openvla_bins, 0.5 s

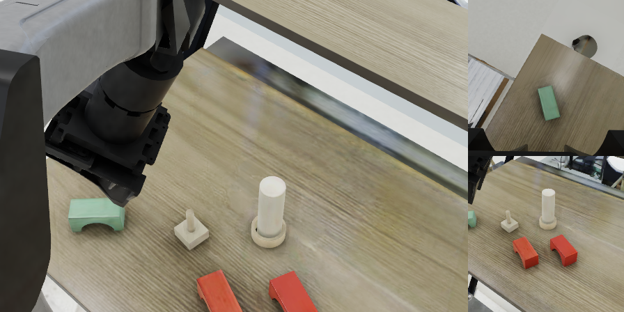R -111 27 656, -43 48 77, 22 -76 60, 46. Camera 621, 0 -65 -76

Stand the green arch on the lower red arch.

110 132 146 121 111 109 167
